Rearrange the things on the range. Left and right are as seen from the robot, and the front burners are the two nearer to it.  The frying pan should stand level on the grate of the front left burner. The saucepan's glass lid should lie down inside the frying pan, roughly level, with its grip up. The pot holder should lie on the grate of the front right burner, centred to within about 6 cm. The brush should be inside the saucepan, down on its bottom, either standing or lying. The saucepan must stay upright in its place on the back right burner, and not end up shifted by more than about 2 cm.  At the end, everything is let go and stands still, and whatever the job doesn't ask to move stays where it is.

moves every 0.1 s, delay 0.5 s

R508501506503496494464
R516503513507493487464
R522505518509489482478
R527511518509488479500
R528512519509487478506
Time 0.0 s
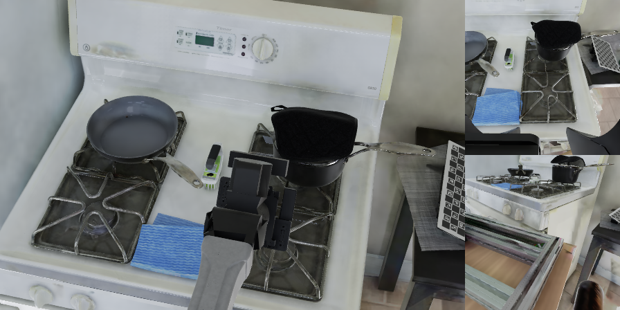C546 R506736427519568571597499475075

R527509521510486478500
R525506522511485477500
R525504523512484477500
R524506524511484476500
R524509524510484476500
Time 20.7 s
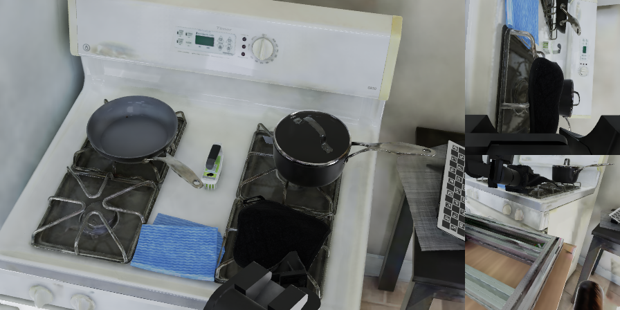C546 R525774436485523596499403523053

R494450495505497508500
R492435506507497509500
R495428511508498511500
R493428514507500515500
R486431515505500518500
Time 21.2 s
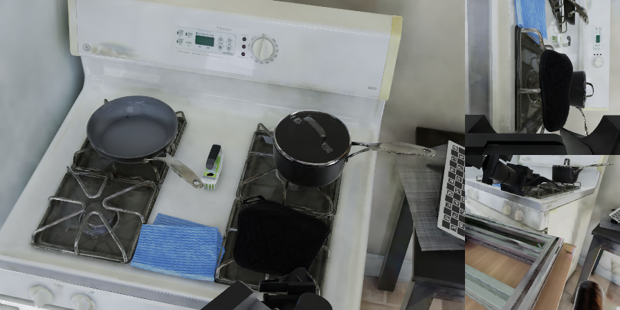C546 R528776427489534593509407535055

R473443519503500520500
R463453525502499519500
R463464524502500517500
R466467525502502516500
R469462526503504515500
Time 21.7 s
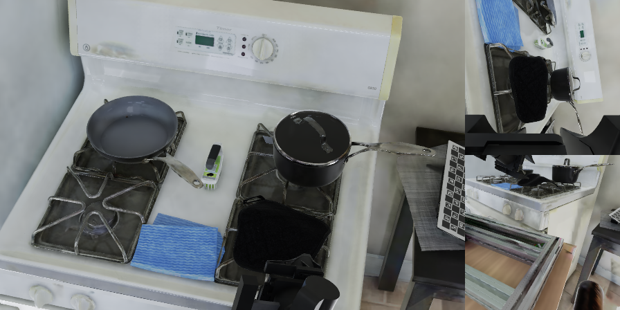C546 R528759425488533594526410535055

R471455529506504513500
R470451531507504513500
R469452532507504514500
R469455531507504514500
R468460534506504515500
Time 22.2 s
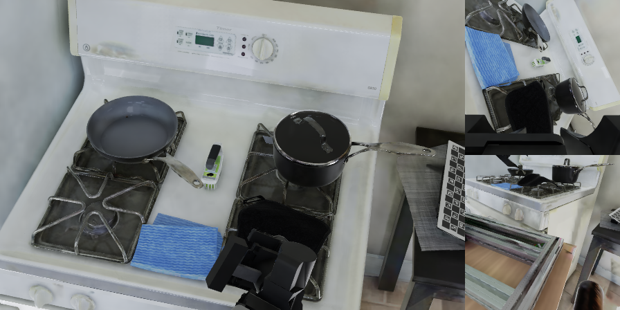C546 R513753430479538590550425543055

R467464537505504516500
R467464538505503516500
R469466543505502515500
R471468547505501515500
R471472551504500515500
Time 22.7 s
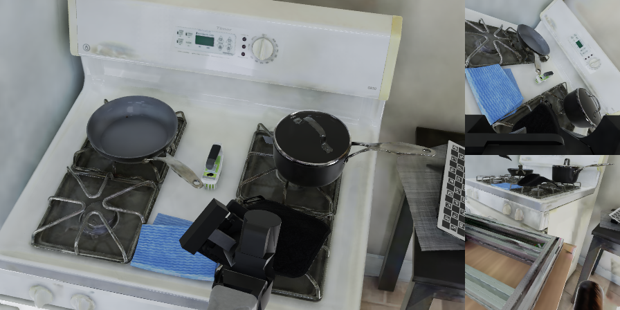C546 R499747437474539588564439546055

R476472541506499511500
R476474541506498510500
R476475545506497510500
R473477554505495511500
R475477546507495510500
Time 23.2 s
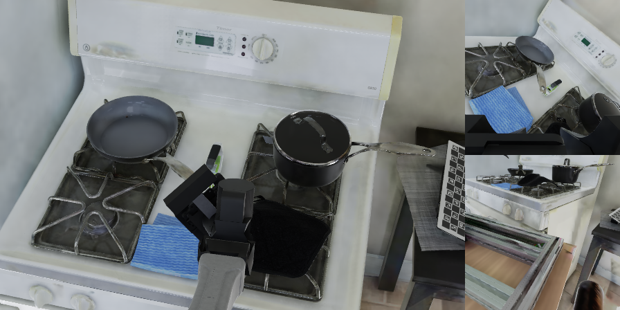C546 R488747448470543585576458549055

R473478544506495510500
R469478545505493512500
R465478552505492513500
R463481552505491514500
R464483547504491514500
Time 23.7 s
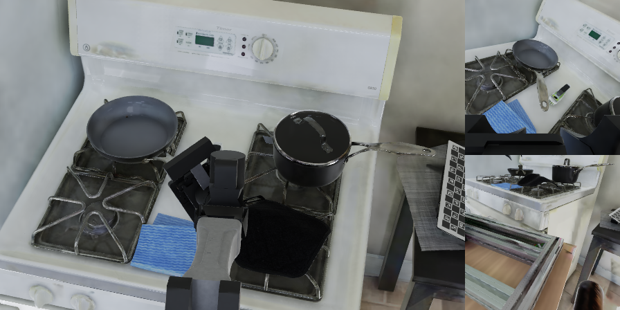C546 R482749461466548581581472551055

R466482542505491513500
R469479534506492510500
R471478529507492509500
R472477527508492508500
R473478528509493508500
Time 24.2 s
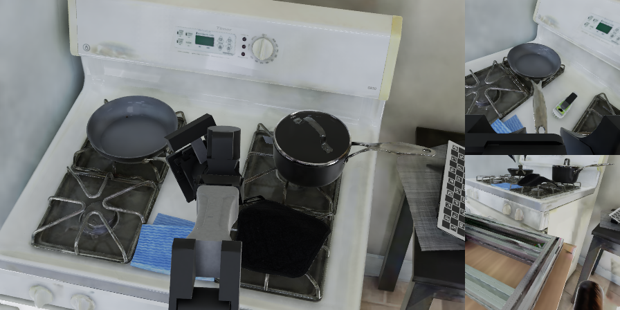C546 R477752475460550576584486553055

R474479526509493507500
R475480524509493507500
R475478524510493507500
R476478524510493506500
R476477525510493506500
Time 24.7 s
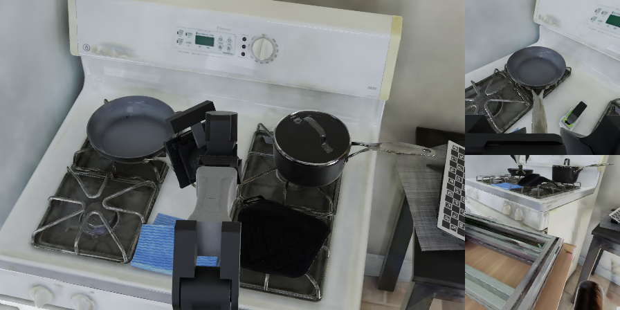C546 R473754483454551573584497555055

R477477523511493505500
R478477520511493505500
R479478517511493504500
R480477517512493504500
R480476517512493504500
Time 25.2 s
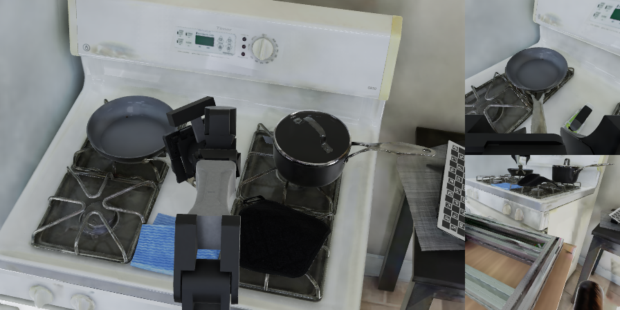C546 R471756486452552571584503555055

R480476517512493504500
R483477517512495503500
R489480515511496502500
R496484514510498501500
R501487513509500500500
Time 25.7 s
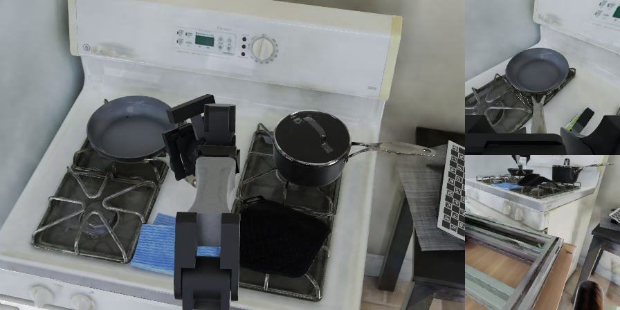C546 R470756487451552570583505556055

R503490510507501500500
R503493507505501499500
R503496504503501499500
R503499501
R503501500
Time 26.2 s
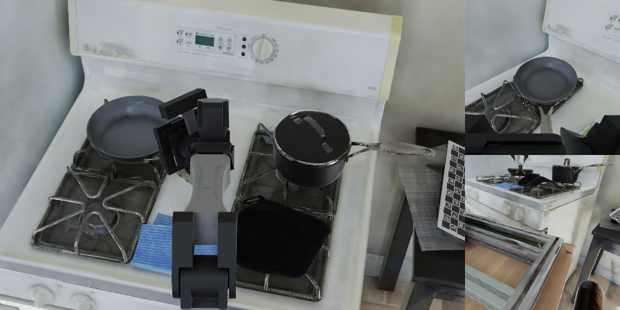C546 R464752489445546569579504561055

R502502499
R502502499
R502502499
R502502499
R501502499
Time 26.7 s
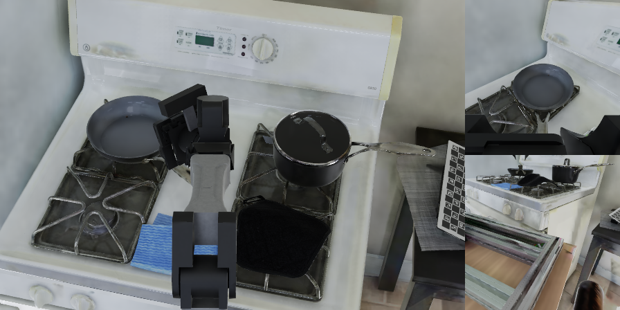C546 R464750492445542572579501561055

R501502499
R501502499
R502502499
R501502499
R501502499
R501502498
R501502498
R500502498
R494514505
R489524510500500501500
R490525511
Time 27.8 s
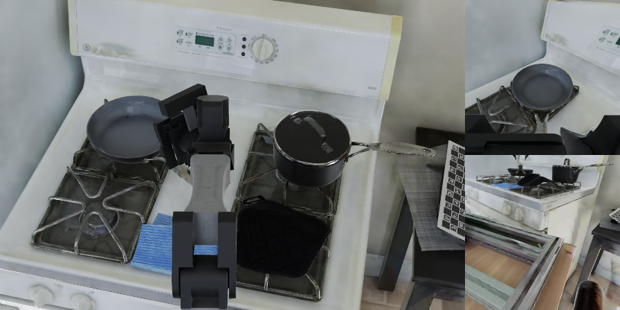C546 R465750492445542572580501560055

R487530513
R487527512
R487522513
R490515511
R491512510502501502500
R492509510503501502500
R492509510503501502500
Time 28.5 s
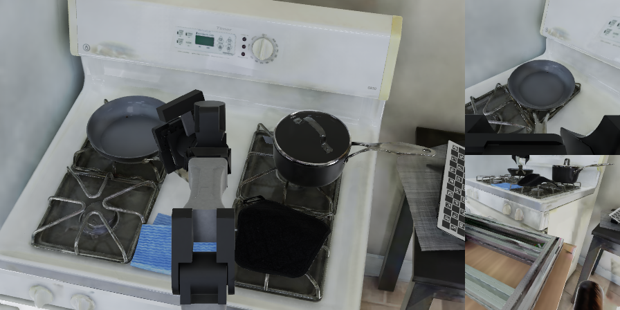C546 R463756494446544572580500560055

R491511508
R491514507
R491515506
R491514506
R493511505
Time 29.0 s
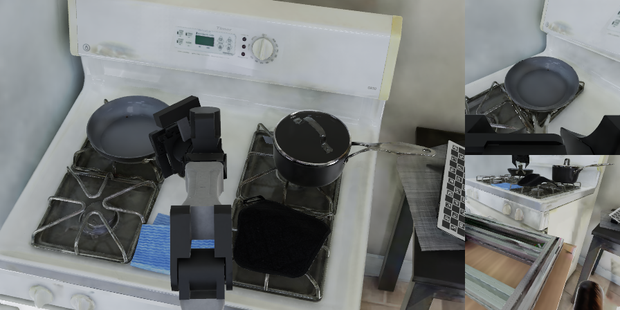C546 R461761497446543572580500560055

R493507504
R494504504
R494503504
R494504503
R494504503
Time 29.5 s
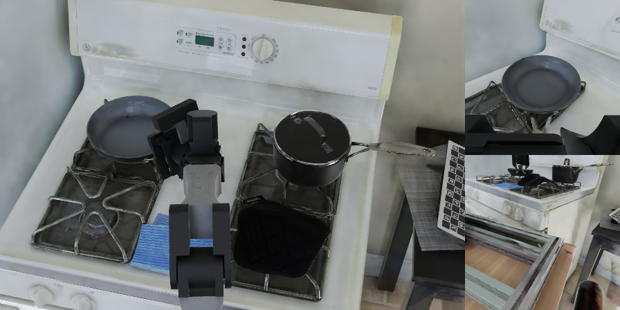C546 R460765498446543572580500560055

R495504502
R496503501
R498502501
R500500500
hold
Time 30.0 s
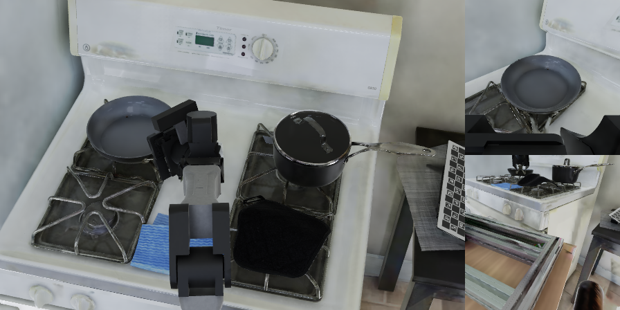C546 R460765499446542573580500560055

R501500500500500500460
R501500500500500500460
R501501499500500500460
R501501500500500500471
R501501500500500500472
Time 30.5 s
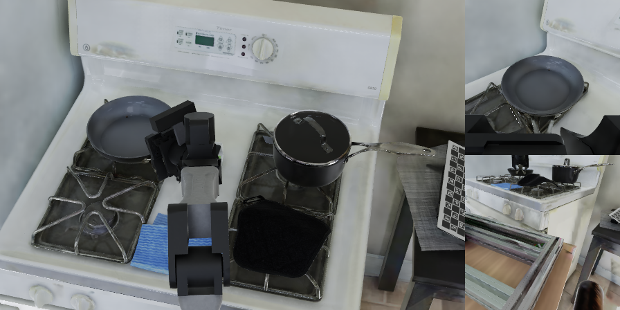C546 R458766499445541573580501560055

R501501500500500500472
hold
hold
hold
hold
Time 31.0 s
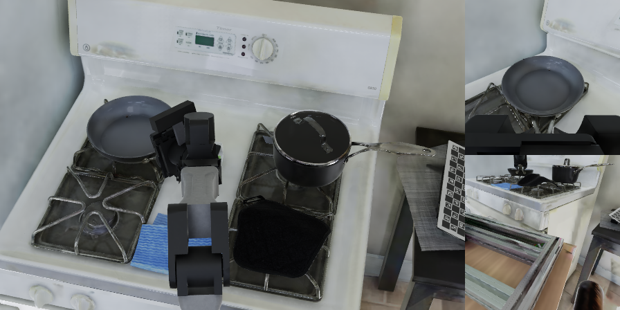C546 R458766500445541573580501560030

R501489500502500502490
R501477500505500504490
R502462497507500505490
R503446494507499505490
R505428490508499504490
R505429491508498504490
R507412489509498504490
R505415493511498504490
R503417495512498504490
R500420499514497504490
